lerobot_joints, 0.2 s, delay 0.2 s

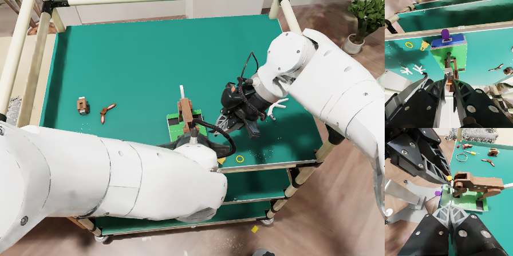R joints -4 -70 -21 -35 51 -9 76, 535 -86 113, -13 56 -82, 97 22 0, 0. L joints -26 -92 52 -97 14 20 -38, 519 -30 130, 70 -6 -71, 9 100 1, 12. Camera 179 6 746, 51 -5 -86, -9 -100 1
{"right_j1.pos": -4.0, "right_j2.pos": -69.7, "right_j3.pos": -21.3, "right_j4.pos": -35.5, "right_j5.pos": 50.7, "right_j6.pos": -9.2, "right_j7.pos": 75.6, "right_grip.pos": 0, "left_j1.pos": -25.5, "left_j2.pos": -92.0, "left_j3.pos": 52.1, "left_j4.pos": -96.8, "left_j5.pos": 13.7, "left_j6.pos": 20.5, "left_j7.pos": -38.4, "left_grip.pos": 14}

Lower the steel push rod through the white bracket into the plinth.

{"right_j1.pos": -4.0, "right_j2.pos": -69.7, "right_j3.pos": -21.3, "right_j4.pos": -35.5, "right_j5.pos": 50.7, "right_j6.pos": -9.2, "right_j7.pos": 75.6, "right_grip.pos": 0, "left_j1.pos": -25.4, "left_j2.pos": -91.9, "left_j3.pos": 52.1, "left_j4.pos": -96.6, "left_j5.pos": 13.6, "left_j6.pos": 19.9, "left_j7.pos": -38.3, "left_grip.pos": 29}
